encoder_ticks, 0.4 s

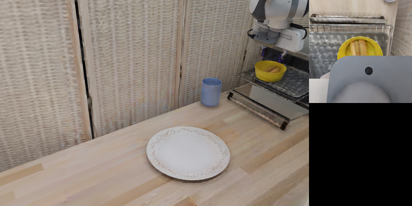R joints -29 23 -12 -108 3 136 -89, 492 -421 211, 3 -9 -100, 100 1 3, 63. Camera -91 517 566, 73 -47 -50, -54 -84 1
1720,2314,1911,816,2085,3593,1036,63

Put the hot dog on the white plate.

1720,2325,1911,830,2087,3576,1041,63
